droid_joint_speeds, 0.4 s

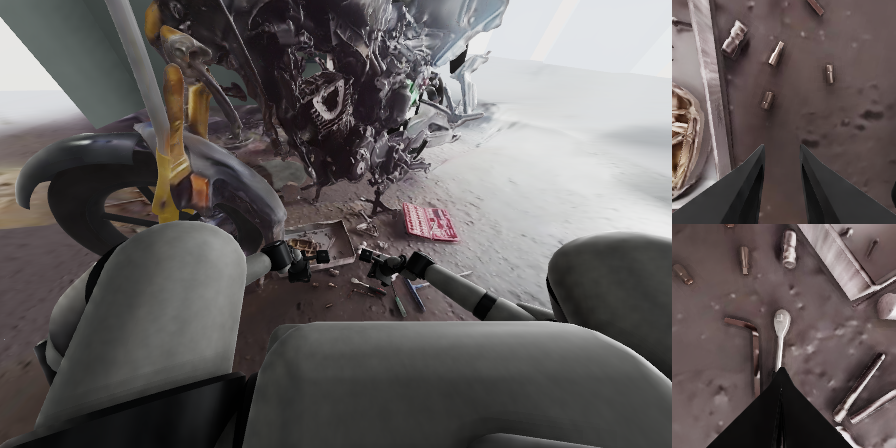R joints -2 40 -36 -108 -11 37 -42, 436 -77 84, 17 47 -87, 94 -34 0, 0. L joints -10 56 -41 -122 -17 48 -53, 407 163 129, 6 -22 -97, -98 -22 -1, 28. Torso joints 16. Base. Camera 67 59 750, 70 0 -71, 0 -100 0

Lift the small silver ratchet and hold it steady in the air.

[-0.01, -0.16, -0.03, 0.14, -0.06, 0.05, 0.04, 0.78, 0.00, 0.00, 0.00, 0.00, 0.00, 0.00, 0.00, 0.69, 0.000, 0.000, 0.000, 0.000]
